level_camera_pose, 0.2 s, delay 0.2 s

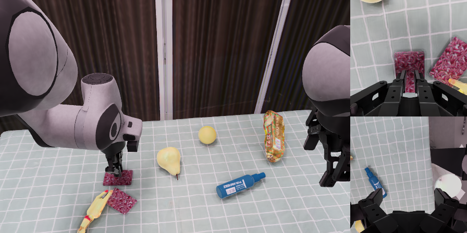R 275 424 356, -2 100 -1, -3 -1 -100, 85. L -174 676 545, 1 100 0, -3 0 -100, 14. Camera 718, 0 65 76, 100 0 0
R569606339498600499497499400085 L456669386501600500497500400014

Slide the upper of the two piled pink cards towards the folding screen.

L456673387500600499502499400014
